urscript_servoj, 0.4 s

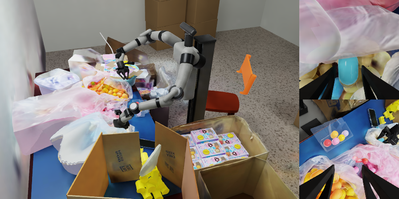R joints -33 71 -38 -93 10 -55 -69, 390 -220 249, -10 68 -73, 67 59 46, 47. L joints -35 27 -44 -70 -17 16 -53, 552 130 54, 19 -32 -93, -98 -7 -17, 46. Camera 856 1552 1296, -29 -77 -56, -94 35 0
servoj([-0.5824, 1.2400, -0.6558, -1.6243, 0.1813, -0.9574, -1.2079]) # right
rq_move(122) # right
servoj([-0.6032, 0.4694, -0.7630, -1.2186, -0.2911, 0.2800, -0.9229]) # left
rq_move(126) # left

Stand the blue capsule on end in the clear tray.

rq_move(120) # right
servoj([-0.6044, 0.4693, -0.7627, -1.2168, -0.2923, 0.2718, -0.9239]) # left
rq_move(160) # left
